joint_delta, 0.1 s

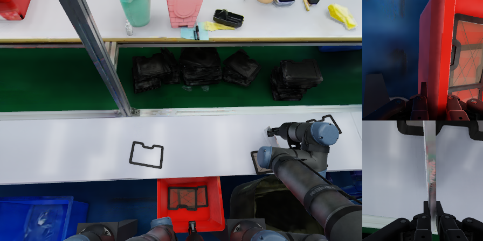R joints -97 -97 -137 -15 96 161, 455 -463 71, 36 7 -93, -21 98 0, 8. L joints -170 -122 -141 -4 115 -173, 50 -81 -84, 42 3 -91, 90 6 42, 15. Camera 146 5 941, 38 -5 -92, -2 -100 4

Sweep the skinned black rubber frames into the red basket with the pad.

R418491508501502493492 L500500500500500500485
